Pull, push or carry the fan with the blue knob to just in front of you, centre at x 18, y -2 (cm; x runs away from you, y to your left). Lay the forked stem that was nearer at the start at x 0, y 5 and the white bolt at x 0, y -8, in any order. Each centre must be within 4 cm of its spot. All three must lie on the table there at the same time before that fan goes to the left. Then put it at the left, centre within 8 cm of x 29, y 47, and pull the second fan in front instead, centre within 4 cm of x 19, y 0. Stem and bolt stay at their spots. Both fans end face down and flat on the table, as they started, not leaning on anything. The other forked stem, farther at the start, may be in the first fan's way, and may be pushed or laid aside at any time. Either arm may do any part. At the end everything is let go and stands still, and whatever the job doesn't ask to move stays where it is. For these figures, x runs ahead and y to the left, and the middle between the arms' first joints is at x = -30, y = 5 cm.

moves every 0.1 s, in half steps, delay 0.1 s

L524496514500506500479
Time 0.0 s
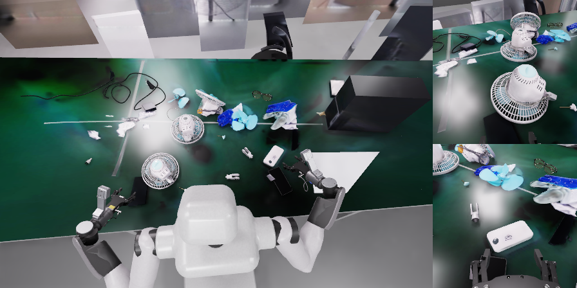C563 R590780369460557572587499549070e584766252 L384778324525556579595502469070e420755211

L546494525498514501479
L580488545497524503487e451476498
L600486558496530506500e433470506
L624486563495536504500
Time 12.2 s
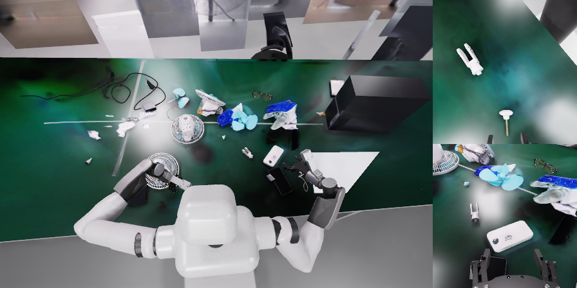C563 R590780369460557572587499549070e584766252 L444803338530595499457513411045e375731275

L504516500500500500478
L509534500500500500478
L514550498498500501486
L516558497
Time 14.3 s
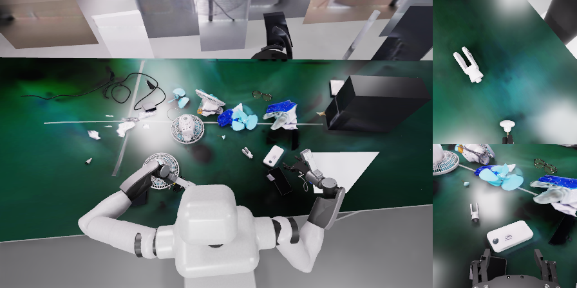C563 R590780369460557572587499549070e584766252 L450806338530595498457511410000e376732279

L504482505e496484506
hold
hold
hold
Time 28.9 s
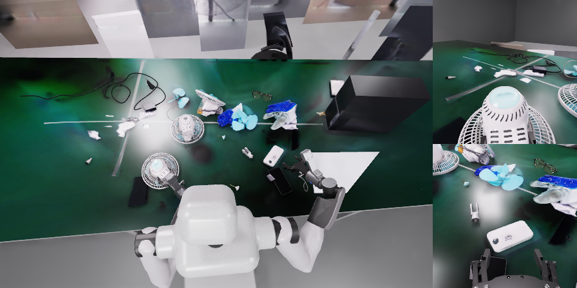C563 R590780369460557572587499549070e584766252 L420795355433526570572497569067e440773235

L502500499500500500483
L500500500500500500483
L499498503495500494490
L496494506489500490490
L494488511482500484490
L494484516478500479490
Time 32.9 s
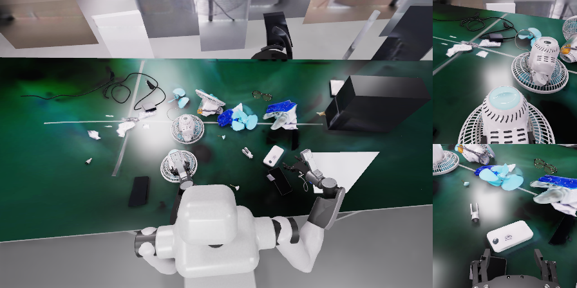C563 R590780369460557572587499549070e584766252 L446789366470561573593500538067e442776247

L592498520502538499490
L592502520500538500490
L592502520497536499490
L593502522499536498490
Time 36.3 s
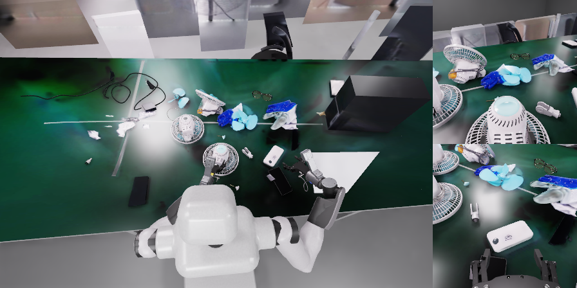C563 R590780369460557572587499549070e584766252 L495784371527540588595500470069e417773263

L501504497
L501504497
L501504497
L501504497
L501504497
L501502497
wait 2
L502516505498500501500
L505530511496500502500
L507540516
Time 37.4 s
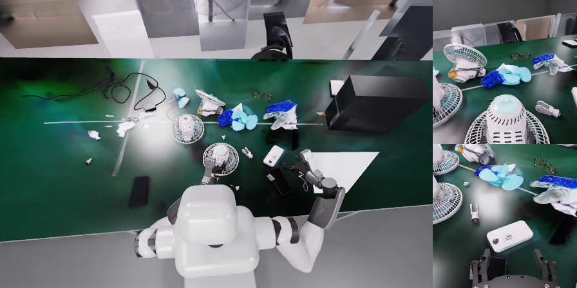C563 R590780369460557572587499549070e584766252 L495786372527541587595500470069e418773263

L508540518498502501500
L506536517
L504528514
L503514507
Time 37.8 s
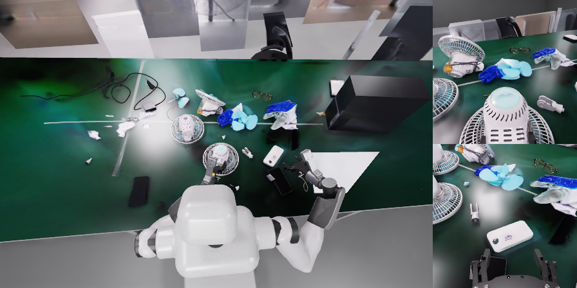C563 R590780369460557572587499549070e584766252 L496793374527542586595500470069e419773265

L502504504
L502498504
hold
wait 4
L500500500500500500480
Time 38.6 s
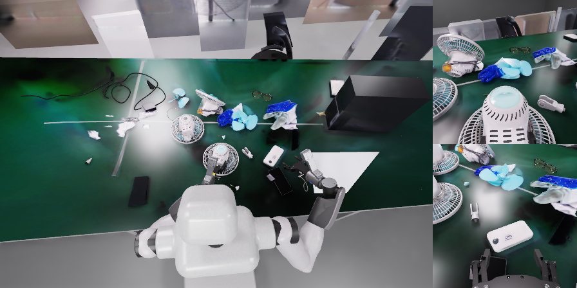C563 R590780369460557572587499549070e584766252 L497794375528542586595501469069e419774265

L500500500500500500480
L500500500500500500483
L500500500500500500483
L500500500500500500483
L500498504493500503490
L500496509486500504490
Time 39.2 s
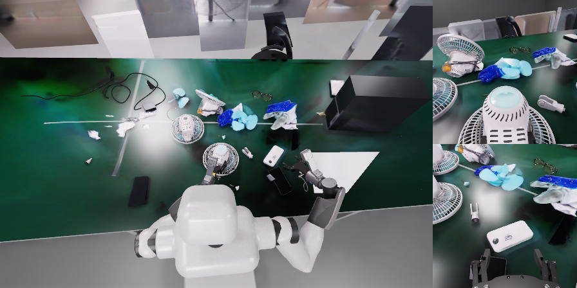C563 R590780369460557572587499549070e584766252 L497794375527544586595501469067e420774266

L496486511482498504490
L491478510480498505490
L488468512484498503490
L488460512487498501490
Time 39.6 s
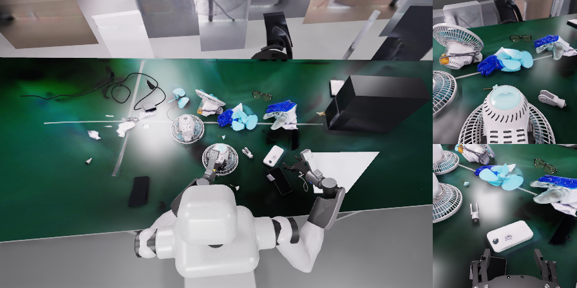C563 R590780369460557572587499549070e584766252 L495792377525557578595501469067e424775270

L493466510
L501472508
L502486504
L503488503
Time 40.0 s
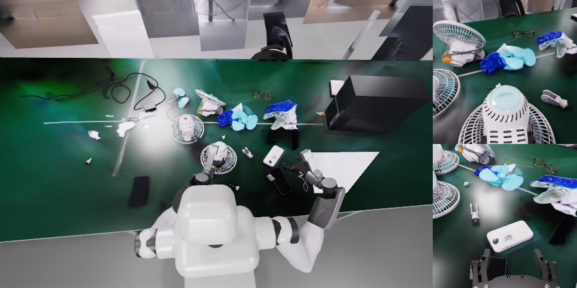C563 R590780369460557572587499549070e584766252 L494789377524560577595501470067e427775271

L503488503
L503488503
L502488504
L501488502
L501490502
L501490502
L501492502
L501492502
L501492502
L501492502
L501492502
L501492502
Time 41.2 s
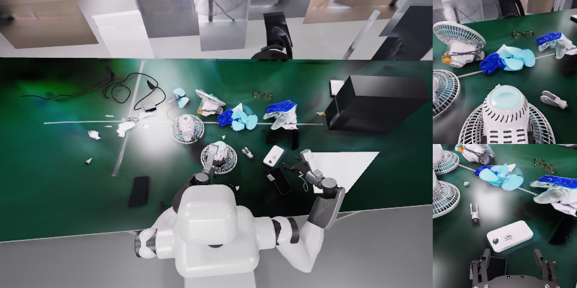C563 R590780369460557572587499549070e584766252 L494789378524559577595500470067e427775272

L501496502
hold
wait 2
L485500496500498500490
L469502490498496501490
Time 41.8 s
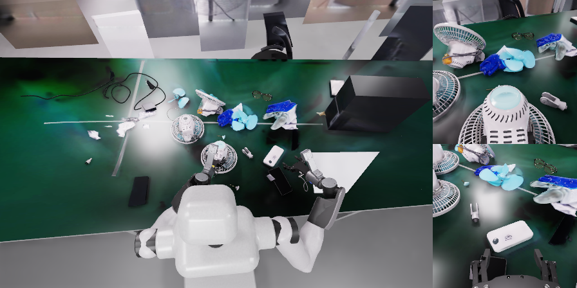C563 R590780369460557572587499549070e584766252 L494788378524559577595500470067e426775271

L449506483496492502490
L436510480495490502490
L421508476496486502490
L408504471498484501490
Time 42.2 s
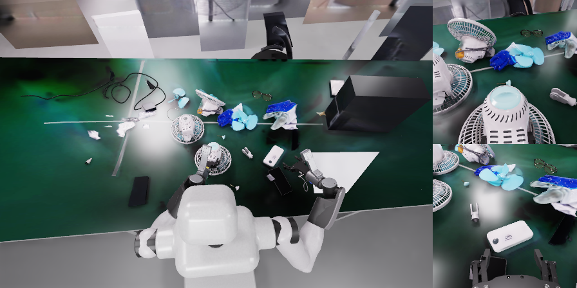C563 R590780369460557572587499549070e584766252 L482788374518560577597500477067e422774265

L401504470498484501490
L397504470498484501490
L395504475500482500490
L394504479501482502490
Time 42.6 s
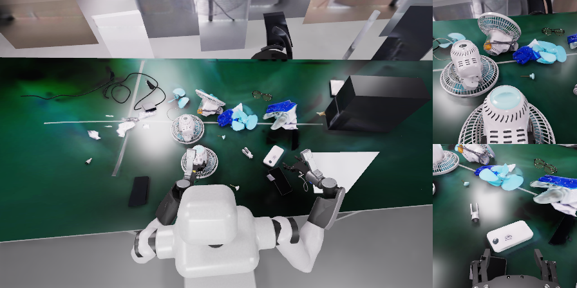C563 R590780369460557572587499549070e584766252 L465788370511561579599499487067e415772255

L394504488499484503490e456474461
L395504495498484501490
L391502507499482503490
L392502513499482503490
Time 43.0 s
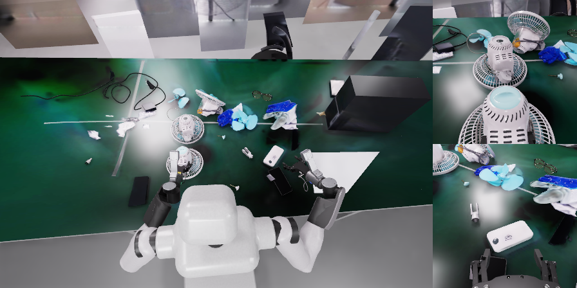C563 R590780369460557572587499549070e584766252 L441788369500561579600499500067e407768248

L394504523499482503490
L393504530499482503490
L396502538500484500490
L396500542501484502490
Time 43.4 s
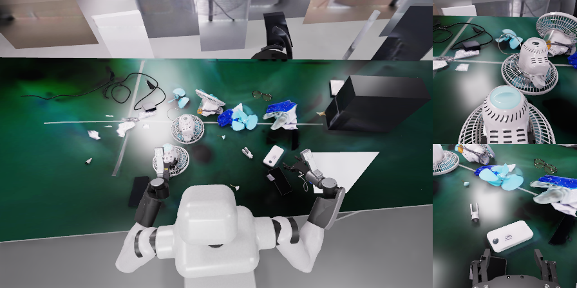C563 R590780369460557572587499549070e584766252 L424789373492561579599499511067e404766248

L397500544499482503490
L398498546501482502490
L402496546501482502490
L404498545501482502490e496500545
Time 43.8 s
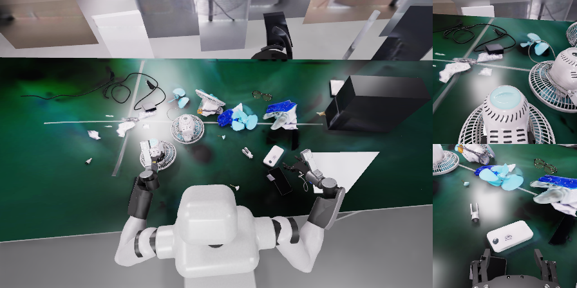C563 R590780369460557572587499549070e584766252 L403789383481561577597500524067e402766256

L416498542500486500490
L426498535498488501490
L443504523503490503490
L459510512509492505490
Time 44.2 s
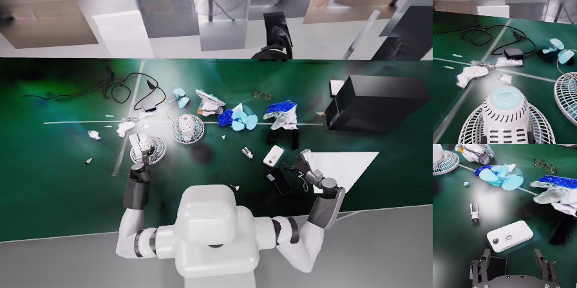C563 R590780369460557572587499549070e584766252 L389789391475560576595498532067e401765261

L471520500512494508490
L479528492514496507490
L486532484519498509490
L489532481523498512490
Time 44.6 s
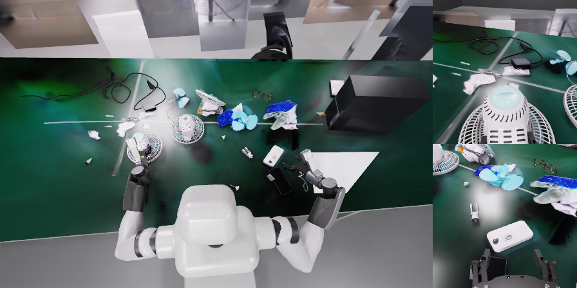C563 R590780369460557572587499549070e584766252 L386791391471550582594497535067e401765258

L496530477522500510490
L501526478518500507490
L501518482514500507490
L501512487511500506490
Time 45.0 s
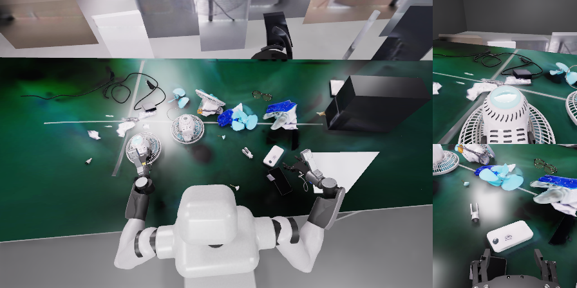C563 R590780369460557572587499549070e584766252 L385795388468533589594496535067e403766250

L499506492506500504490
L499506494
L498504496
L499504498
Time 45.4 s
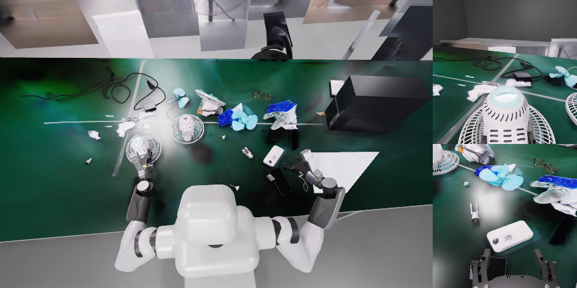C563 R590780369460557572587499549070e584766252 L385795387467529590593496535067e404766249

L499502498
L497502499
L497504499
L499504498
L499502498
L497502499
L497504499
L497504499
L499502498
L499502498499502503514
L497504499
L497504497
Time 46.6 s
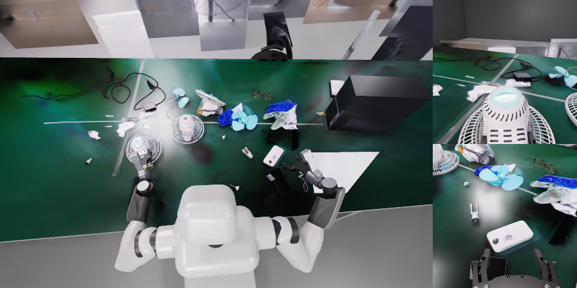C563 R590780369460557572587499549070e584766252 L386794388468529590594496535069e404766248

L496508495
L496508495
L496508495
L502490479
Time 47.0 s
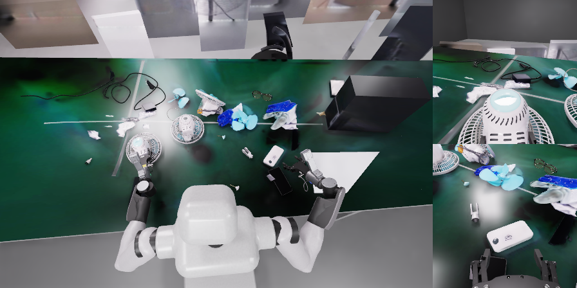C563 R590780369460557572587499549070e584766252 L386794388468528590594496535069e403765247

L509470465
L522458471
L531460482496500500500
L560458512493504499500
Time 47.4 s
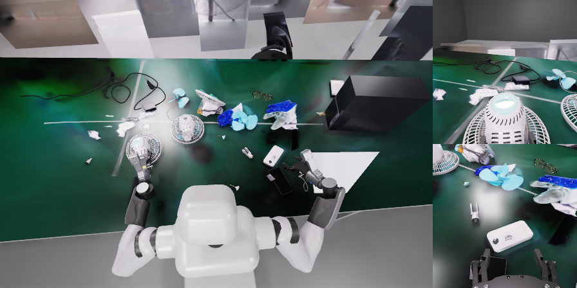C563 R590780369460557572587499549070e584766252 L389787382467530590594498535069e403765246

L583454539492506497500
L608456566492508497500
L618460577492510497500e558538599
L622476581492510497500e571534604
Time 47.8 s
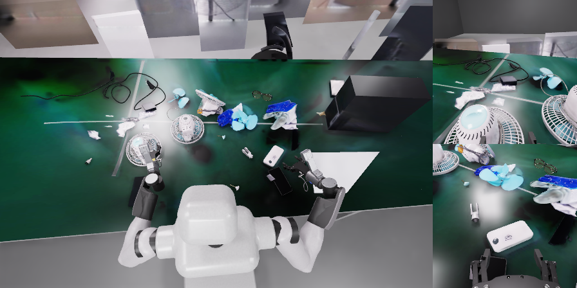C563 R590780369460557572587499549070e584766252 L405780391471536589595500531069e407768255

L620492582490508498500
L622508581488510499500
L620516582490510498500
L614528578488508499500
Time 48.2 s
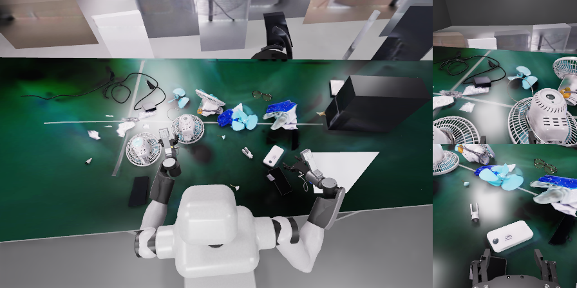C563 R590780369460557572587499549070e584766252 L428779407476542587597501526069e420772275

L612534575489508500500
L587528557491506500500
L564524541494506501500
L529514522
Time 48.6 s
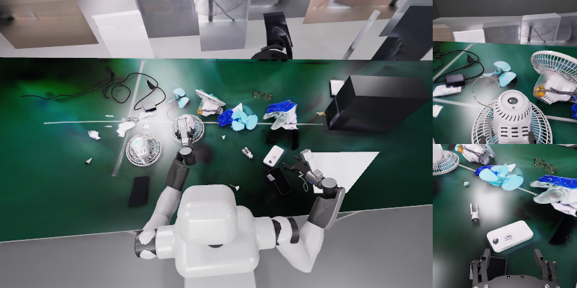C563 R590780369460557572587499549070e584766252 L447784420481548586598501521069e432770290

L513508505
L502504499
L502504499
L502504499
L502504499
L502504499
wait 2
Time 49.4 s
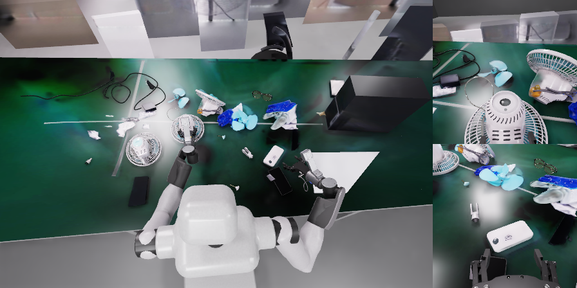C563 R590780369460557572587499549070e584766252 L449785421481549585598502520069e433769292

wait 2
L499512507
L497524512497500499500
L494532516
L493532518
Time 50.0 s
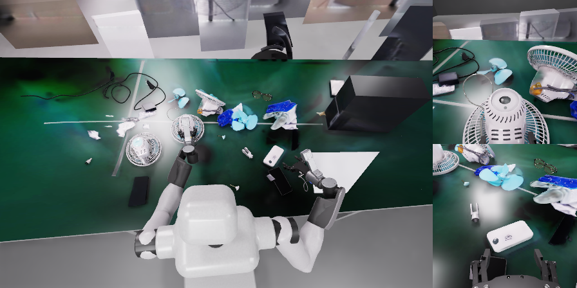C563 R590780369460557572587499549070e584766252 L449789423482550585598502520069e433769293

L494528516e484490514
L497522512e483490512
L494510507
L496504502
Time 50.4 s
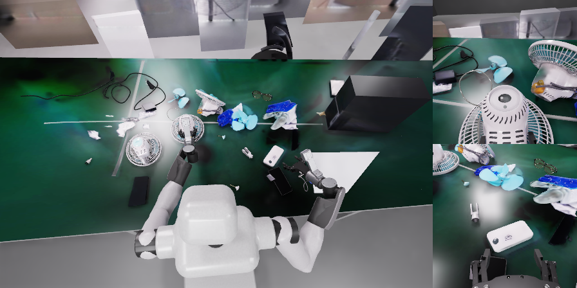C563 R590780369460557572587499549070e584766252 L448794426481549585598503520069e432767295

hold
hold
L500502500499502498480
L500500500499502498480
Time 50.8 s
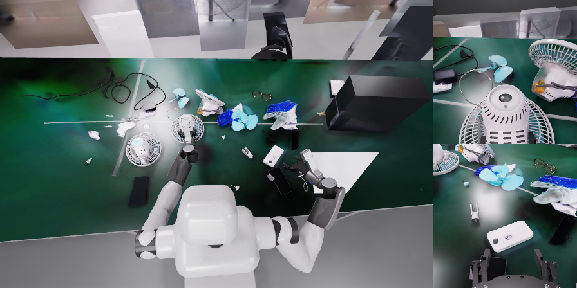C563 R590780369460557572587499549070e584766252 L448794426482550585598502519067e431767296

L500500500500500500484
L500500500500500500484
L500500500500500500484
L499496503492500497490
L499494507484500494490
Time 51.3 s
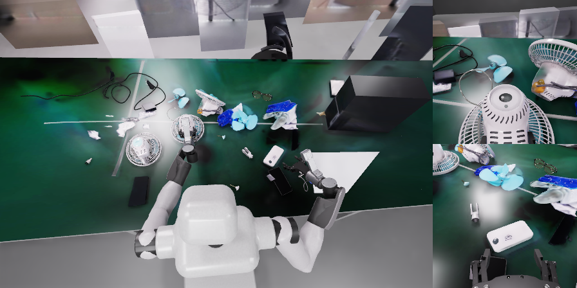C563 R590780369460557572587499549070e584766252 L448794426483552584598502519067e432766297

L500482511477498493490
L503472512474498492490
L505462511479498492490
L504456509483498492490e505468541
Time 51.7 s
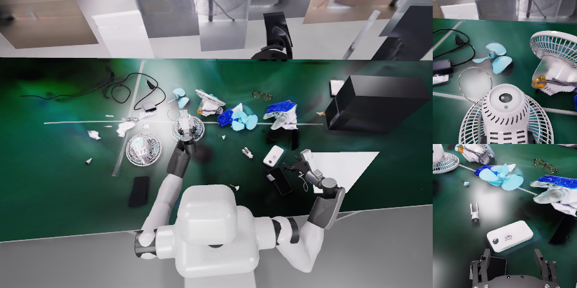C563 R590780369460557572587499549070e584766252 L448792426485567572598502519067e434762303

L504464509494500496490e494478527
L499472512
L496488506
L498488505
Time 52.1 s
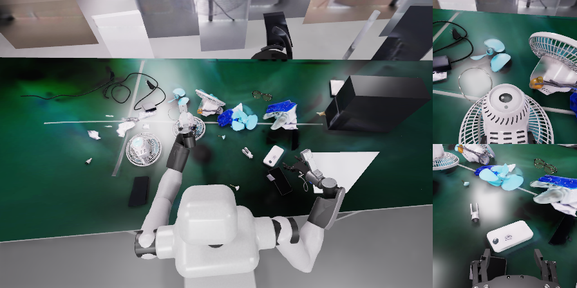C563 R590780369460557572587499549070e584766252 L449789427486570570598500519067e435759307

L498488505
L498488505
L498488505
L498488505
L498488505
L497490503
L499492503
L499494503
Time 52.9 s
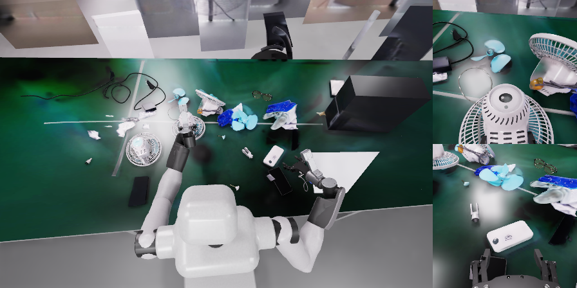C563 R590780369460557572587499549070e584766252 L449788428486570570598500519067e435759307

L499494503
L498494501
L500496500
L500496500
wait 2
L510498487500502500490
L519500474499506498490
L535502460497512497490
L542504451497516497490e475518474
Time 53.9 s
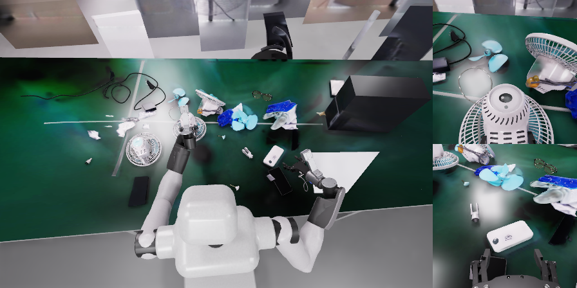C563 R590780369460557572587499549070e584766252 L452787424488570571599501516067e434761305

L555500438498518496490e469520466
L561496427500522500490
L572492422500524500490
L576492420499524498490
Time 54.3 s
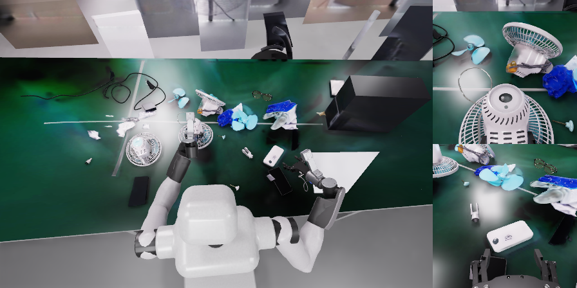C563 R590780369460557572587499549070e584766252 L464786410499570571600500500067e429766297

L577494422499524498490e476512471
L577494422499526498490e470506476
L571496424498526501490
L570498427498524501490
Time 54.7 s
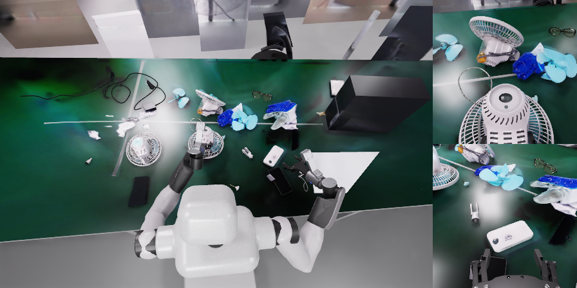C563 R590780369460557572587499549070e584766252 L477784397510571570599500485067e426768292

L564504436499520498490e481502487
L554506445499516498490e473496494
L533518461504512500490
L522524471509508496490
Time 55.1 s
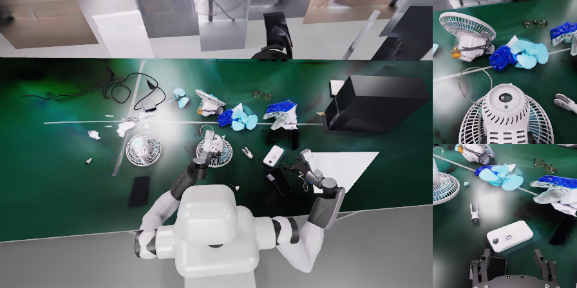C563 R590780369460557572587499549070e584766252 L490785384521569569596499472066e422769288

L511542471512506497490
L508552470515504495490
L505542472515504495490
L499528474515502495490
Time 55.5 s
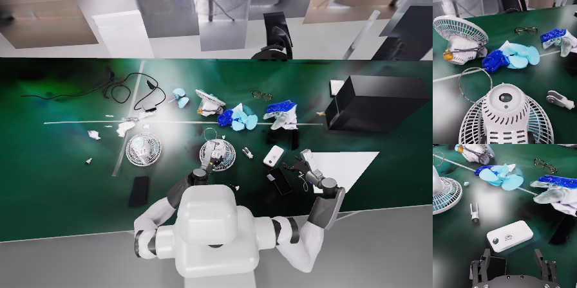C563 R590780369460557572587499549070e584766252 L492793379525560576595499469066e414768282

L497514484515500495490
L498512486512502497490
L499508492
L498504496
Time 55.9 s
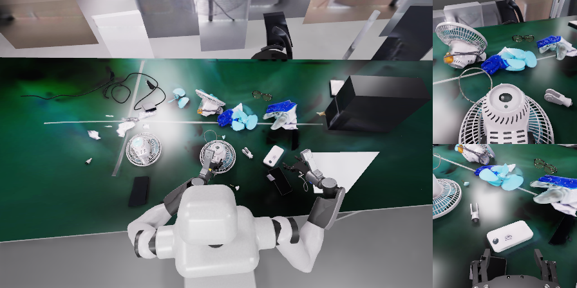C563 R590780369460557572587499549070e584766252 L491794377527553581595500468066e410768278

hold
hold
L499502498500500500514
L499502498500500500505
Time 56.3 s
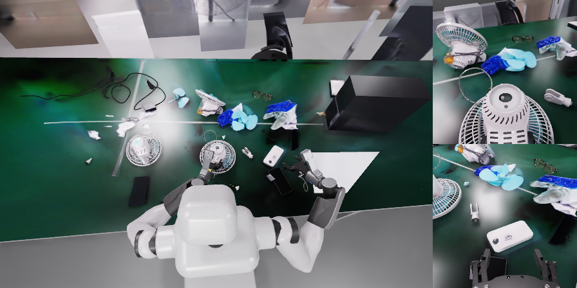C563 R590780369460557572587499549070e584766252 L491794377527552581595500468067e409767277

hold
L499508498
L499508498
L499508498
L495490489
L492474477
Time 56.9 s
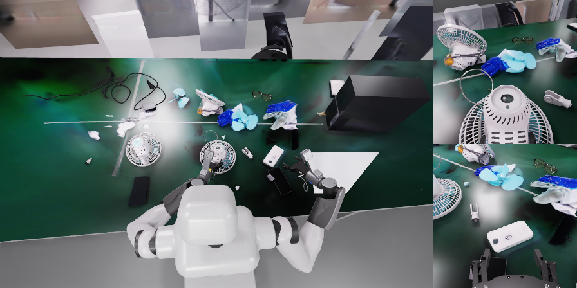C563 R590780369460557572587499549070e584766252 L491793377527552581595501468069e409767277

L491452471
L490440467
L492424477
L496416486e528514499
